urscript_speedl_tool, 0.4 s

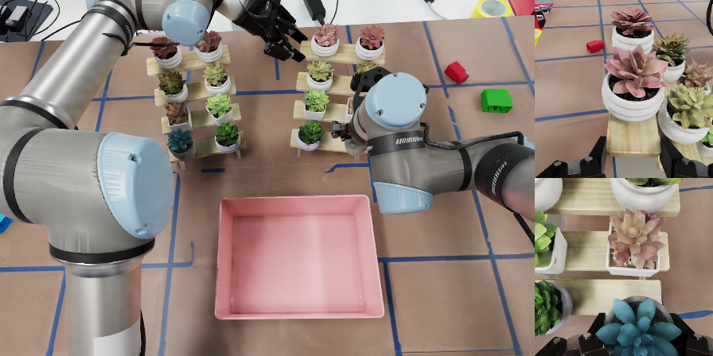R 177 687 405, 5 93 36, 99 0 -13, 61. L 54 624 614, 76 64 -11, -14 0 -99, 51. Camera 802, -4 91 41, 100 4 0

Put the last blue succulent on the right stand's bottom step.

speedl(in_tool([0.015, 0.000, 0.052, 0.00, 0.00, 0.00]), a=5) # right
rq_move(193) # right
speedl(in_tool([0.000, 0.000, 0.000, 0.00, 0.00, 0.00]), a=5) # left
rq_move(222) # left
